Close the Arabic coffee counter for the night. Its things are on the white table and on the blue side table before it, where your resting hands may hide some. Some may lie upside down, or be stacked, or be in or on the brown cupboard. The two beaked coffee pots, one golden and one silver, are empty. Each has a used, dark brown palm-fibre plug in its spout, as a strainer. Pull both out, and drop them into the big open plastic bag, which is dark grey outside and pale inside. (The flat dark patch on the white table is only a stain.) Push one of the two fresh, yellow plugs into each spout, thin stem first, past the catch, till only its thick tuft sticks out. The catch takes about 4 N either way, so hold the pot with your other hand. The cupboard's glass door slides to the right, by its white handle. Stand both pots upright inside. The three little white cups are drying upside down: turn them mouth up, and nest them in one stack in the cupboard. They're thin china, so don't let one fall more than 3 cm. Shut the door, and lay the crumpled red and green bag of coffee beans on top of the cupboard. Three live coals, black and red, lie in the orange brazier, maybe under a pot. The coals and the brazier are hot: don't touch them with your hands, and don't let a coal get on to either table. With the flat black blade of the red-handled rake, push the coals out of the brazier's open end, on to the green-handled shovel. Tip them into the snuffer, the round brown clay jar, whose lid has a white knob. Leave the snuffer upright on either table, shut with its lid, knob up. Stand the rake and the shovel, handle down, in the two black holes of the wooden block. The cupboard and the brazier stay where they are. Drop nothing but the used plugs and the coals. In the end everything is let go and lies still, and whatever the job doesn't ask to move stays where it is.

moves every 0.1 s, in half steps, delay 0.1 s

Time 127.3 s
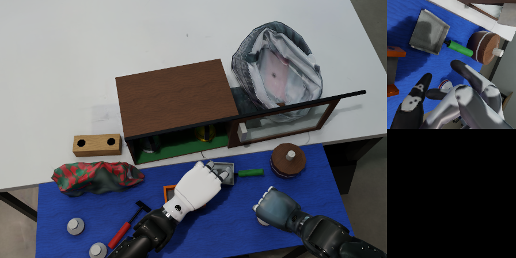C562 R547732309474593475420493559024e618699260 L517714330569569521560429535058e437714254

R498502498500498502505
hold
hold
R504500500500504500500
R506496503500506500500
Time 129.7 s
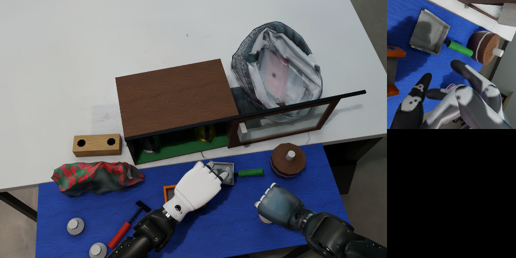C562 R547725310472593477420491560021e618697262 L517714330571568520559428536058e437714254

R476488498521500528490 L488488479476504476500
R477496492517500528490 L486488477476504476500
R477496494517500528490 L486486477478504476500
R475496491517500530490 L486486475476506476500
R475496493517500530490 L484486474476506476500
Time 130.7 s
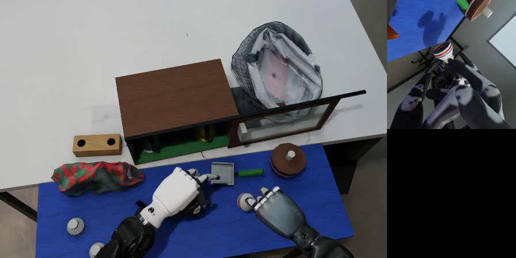C562 R534715312429570510440433543021e615709241 L511705318595530491529429564058e433717245

R470494497519500530490 L509504495489502489500
R466494495519500530490 L504504498
R468496497517500530490
R468492499517500532490
R470492499517500528490
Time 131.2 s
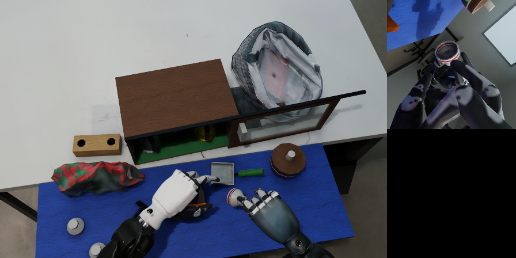C562 R528711313414547521459413528021e607716235 L512706317596524488525431568058e433718243

R472492499514498523490
R476494500510498519490
R484496500507500513490
R484496498507500511490
R484492498511498513490
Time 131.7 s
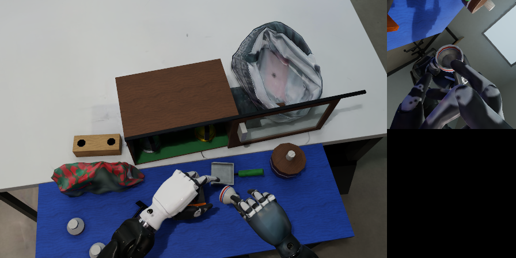C562 R523709314408530525474405519021e600720234 L512706317596524488525431568058e433718243

R482492500511498515490
R482492500511500515490
R482492498507500511490
R486496499503498506490
R492496499
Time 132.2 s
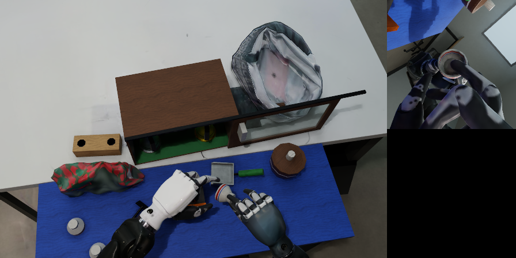C562 R521708314406519527483402512021e595722234 L512706317596524488525431568058e433718243

R496498498
R496498498
R496498498
R498500498
hold
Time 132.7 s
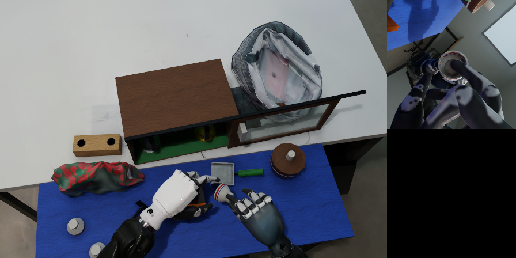C562 R520707314405518526484402512021e594722235 L512706317596524488525431568058e434718243

hold
hold
L508502501
L516504504502498502500
L518504504
L516504504502500502500
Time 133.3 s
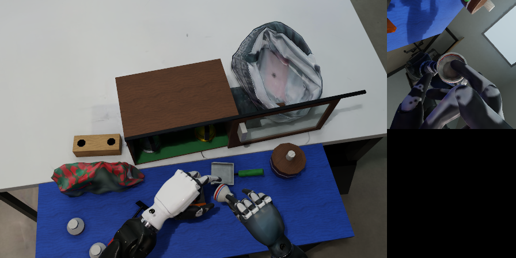C562 R520707314405518526484402511021e594722235 L513706317596524488526431568058e435719244

L514506503
L514506503
L514504503
L508502503500500500466
L504498502502500500466
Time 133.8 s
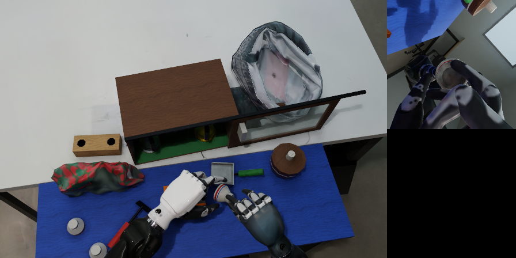C562 R520707314405518526484402511021e594722235 L516707318596525488526431567051e437719244

L502498502502498500487
L500498502500498500487
L500498502500500500487
hold
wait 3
R498500500498500500529
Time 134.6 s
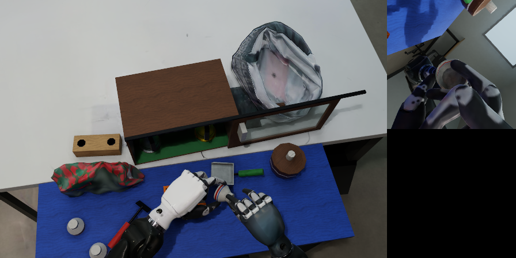C562 R520707314405518526484402511021e594722235 L517707318596525488526431567043e437719244

R498500500498500500529
R500500500500500500517
R504500502500502500505
hold
hold
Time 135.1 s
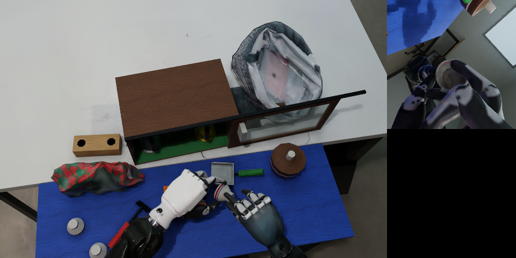C562 R520707314405518526484402511040e594723234 L517707318596525488526431567043e437719245

hold
R503500490
R508502479
R511506467
R512510459
R511500453500500500521 L493504493505492515490
R511490449498500500521 L483506486509486527490
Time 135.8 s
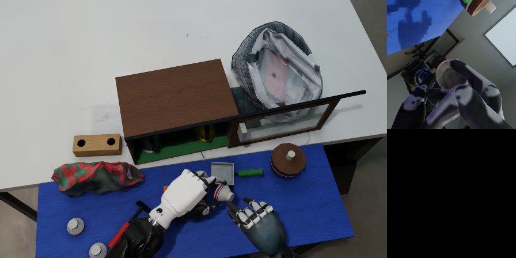C562 R520707308405518526485402511045e595722229 L516707318596527490527431567043e437719245

R512480441498502498509 L484502480511486529490
R513478433 L483502486511486531490
R511488453 L491500489506492519490
R510492459 L493496493504494519490e515508493
R508490457 L486500499507490531490e522508496
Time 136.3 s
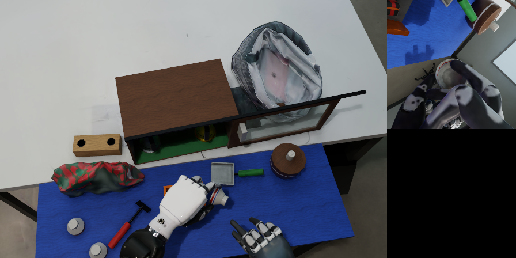C562 R522701295405518527484402511059e599721218 L512710316585553504538434565043e436719243

R505492466 L488496501509490531490
R505504486 L490496503507492531490
R504506498 L489498509507492535490
R502504500 L489496511508494537490e530500519
R502504500 L488494515508494537490e536502520
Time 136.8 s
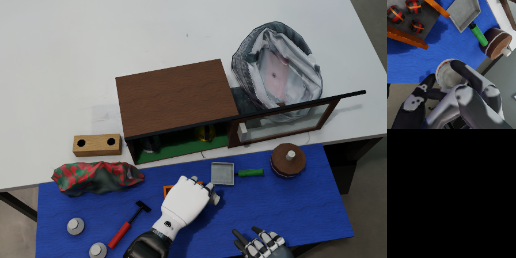C562 R523700290405518526485402511059e600720214 L508711318566574514550443565043e438719246

R502504500 L492496517505494533490
L490500523505494533490
L487500529508494537490
L487504533508494539490
L486506537506496537490e514480538
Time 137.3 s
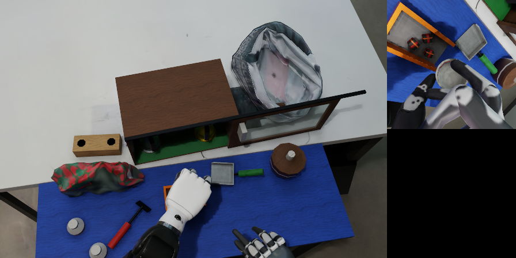C562 R523700290405518526484402511059e600720214 L503712323537590523561458567043e442716253

L484508545506496537490e514480538
L481510550508494537490
L480512558510494537490
L482516564508494539490
L481518566508494537490
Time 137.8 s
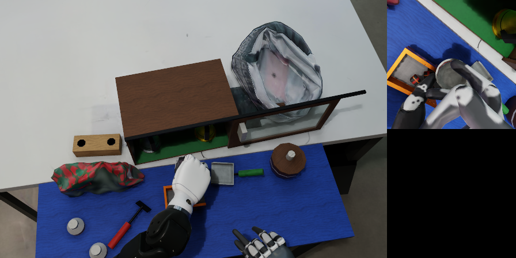C562 R523700290405518527484402511059e600720214 L497716335505595530568475569043e444711262

L483516569509494533490
L489514549506496523490
L489514549508496523490
L486518561509496527490
L489518551506496523490
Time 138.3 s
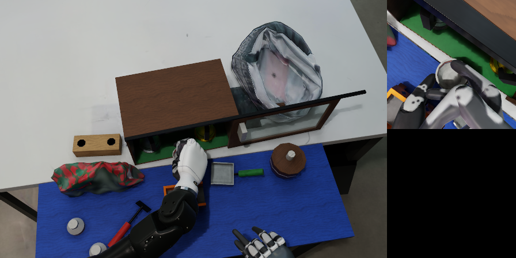C562 R523700290405518526484402511059e600720214 L492721350479591536570488571043e448706269

L491512545506496523490
L496510542508496523490
L496512538508496519490
L499508528505498513490
L500512518505498513490
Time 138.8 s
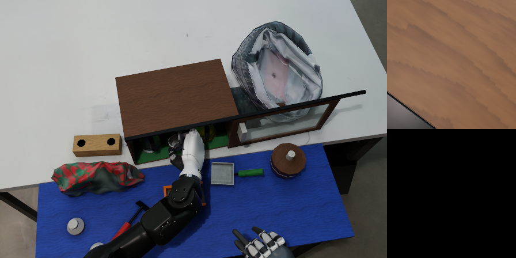C562 R523700290405518526484402511059e600720214 L489725360461583540568497573043e453703273

L503512514507496515490
L505516509505498513490
L506508505501500506490
L504508502
L502510500
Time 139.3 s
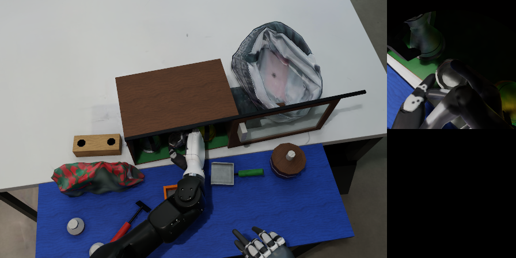C562 R523700290405518526484402511059e600720214 L488728363453578541567500575043e457702274

L502514498
L502512498
L500510498500500500524
L502504498500500500524
L502502498500500500513
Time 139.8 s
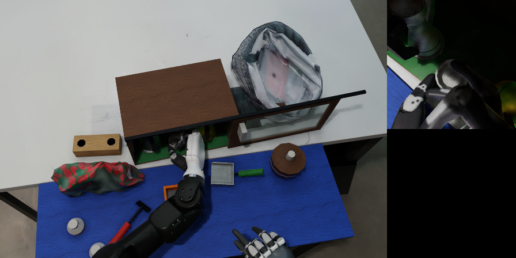C562 R523700290405518526484402511059e600720214 L488730363453578542567500575051e458702274

hold
hold
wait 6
L505482494
L509464491
L503460474490500497500
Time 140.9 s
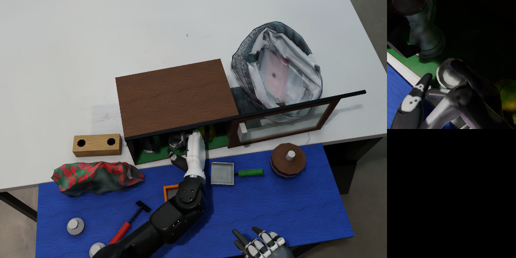C562 R523700290405518526484402511059e600720214 L489728362453578541566500575058e457703274

L490462461483500492500
L469470453483500490478
L453478449485500490478
L452490453487500493490
L452488453487500491500
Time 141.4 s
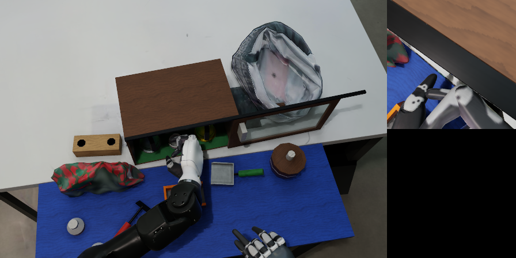C562 R523700290405518526484402511059e600720214 L486722351459586531567506574040e448702273

L451484447487500491500
L445480446487500491500e423482488
L443480446487500489500e418472492
L439470450489500491500
L445466450489500491500
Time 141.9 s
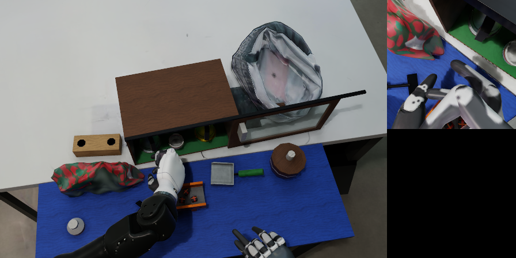C562 R523700290405518526484402511059e600720214 L476719337469593518569509572040e432700269

L446464452491500489500
L445466450489500489500e419452486
L443466450489500489500e413438487
L438462454491500491500
L443464450491500489500
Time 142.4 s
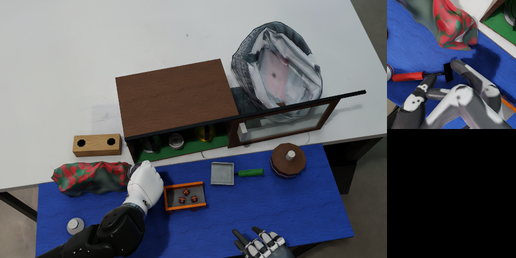C562 R523700290405518526484402511059e600720214 L465712323480598507571509569040e415692264

L445466450489498487500
L443480446487496485500e418438452
L441488444489496485500e415432441
L435494443489496489500
L443510444489496487500
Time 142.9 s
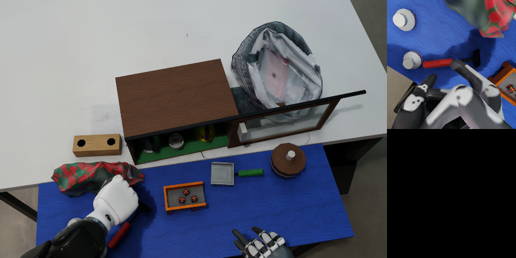C562 R523700290405518526484402511059e600720214 L454707310495600496572507569040e398681253

L447526445489494485500
L450538439485494486500e453476409
L453548443485492486500e464482414
L460548454489492487500
L470546461489492489500
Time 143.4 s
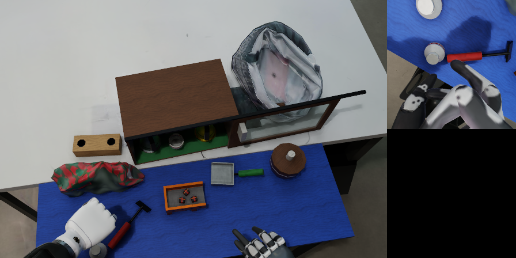C562 R523700290405518526484402511059e600720214 L444714298510599487571502570040e387676235

L475540467491494491500
L480528476493496493500
L486524481493494493500
L491520485495494491500
L495518487497496492500
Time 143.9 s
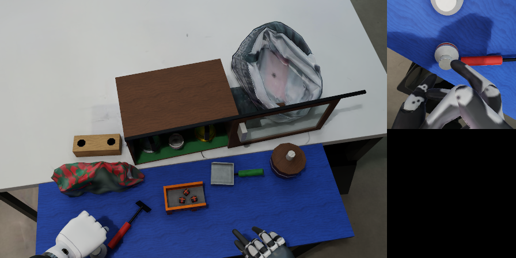C562 R523700290405518526484402511059e600720214 L441721292519597482568500574040e385676225

L493516489497496492500
L493514491497496494500
L493514491497496494500
L497514492497496492500
L497510494496496496500e503510488
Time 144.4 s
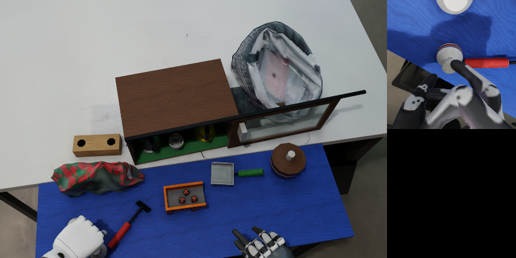C562 R523700290405518526484402511059e600720214 L440725290526595481565497576040e385677221

L496504496
hold
hold
hold
L506514497
L511528495500502500500
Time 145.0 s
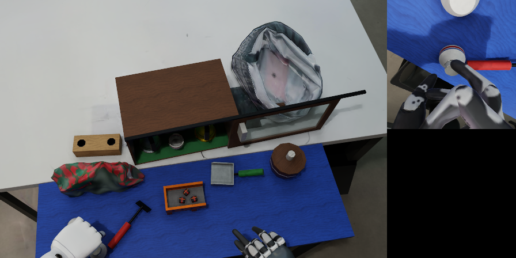C562 R523700290405518526484402511059e600720214 L439726290527594481563497577040e385678219

L511530495
L511528493
L506516497498502498472
L504506496498502498472
L500500502500500500490
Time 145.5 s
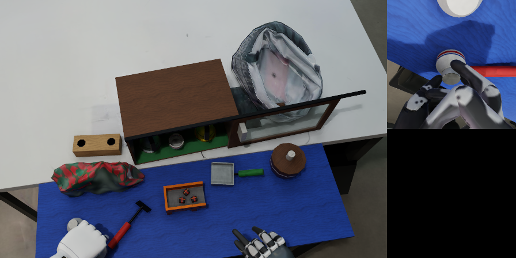C562 R523700290405518526484402511059e600720214 L440731289527594481564497577023e386681219

L500500502502500500491
L500500500502500500491
hold
L500486500
L498472502
L498462504
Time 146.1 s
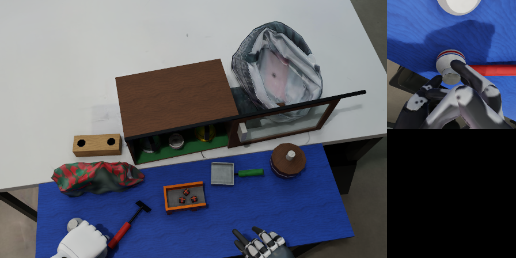C562 R523700290405518526484402511059e600720214 L441731288528594480564497577023e386681219

L495454508
L497468506
L497484506
L498494504
L498496502
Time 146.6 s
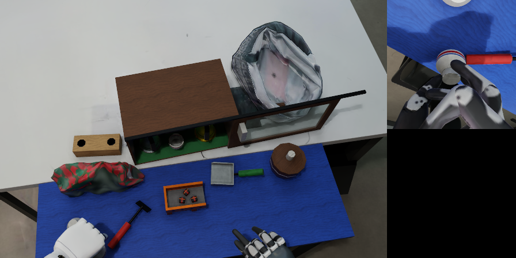C562 R523700290405518526484402511059e600720214 L441725289528594480565497576023e385678220

L498496502
L498496502
L498498502
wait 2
R482500524494498503500 L513492511505498488490
R463500547487494505500 L528486521508496477490
R461494548491494505500 L526490519508496479490
R459486552495496508500 L524494516506494480490
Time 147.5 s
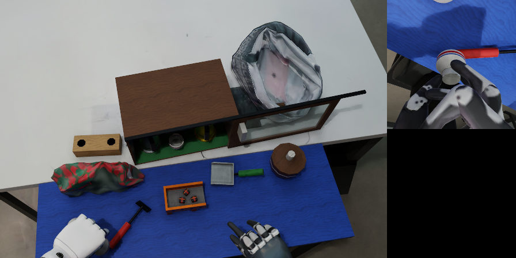C562 R520702295405520524484403518059e598721218 L444722291536592484563489577023e385679220

R454490558491496507500 L528490519506494477490
R452488562489496507500 L528488521508496477490
R452484564491494509500 L528490523508496477490
R451484566491494509500 L530490521509496475490e523542494
R452486564491494507500 L530490521508496477490e525544494
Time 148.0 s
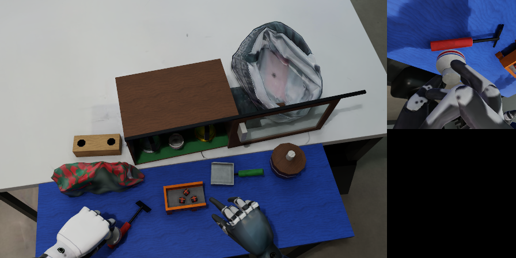C562 R510702308403517518488405528059e589724232 L450718297553585493556472578023e388685220

R452482564491494507500 L530492519509496475490
R451484566489494507500 L532490519509496475490
R454484562491494507500 L530490517508496477490
R449486549491494505500 L536486524511496473490
R444490543491496505500 L539484530511494467490
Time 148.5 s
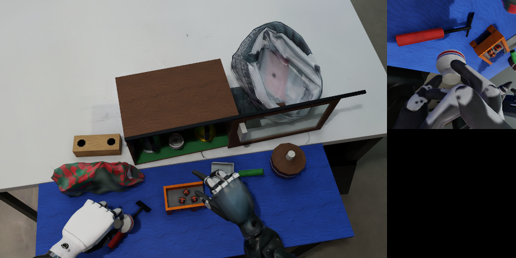C562 R499702324402515512491408539059e579724246 L457714303570571503544453577023e395695220

R461488524495498506500 L545482533512494465490
R481488510 L547482531512494465490
R494492501 L547480531514494463490
R498496502 L547480533514494463490
R498496502 L547482533513494465490
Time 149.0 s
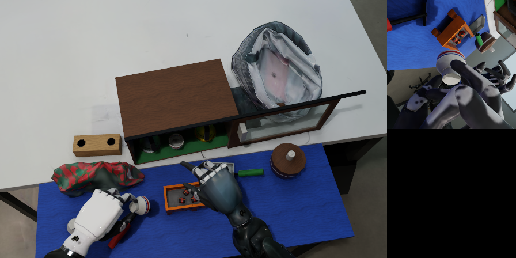C562 R495701327401513510492409540059e574723251 L466709311586549514524436573023e404706222

R498496502 L547480533513494465490
R498496500 L547478533514496463490
L547478533514496463490
L543480530511494467490
L540482526511496473490
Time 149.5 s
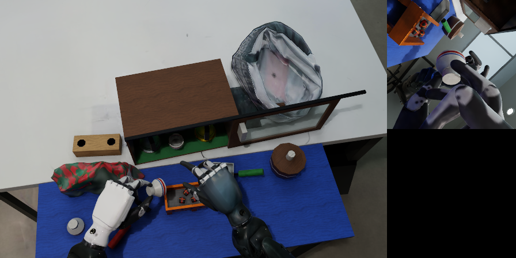C562 R494701327401513510492409541059e574723251 L476704319595520523500424565023e418716225

L534486519508498477490
L523492510505500486490
L519494508505500490490
L517492510505498488490
L517492510505498488490
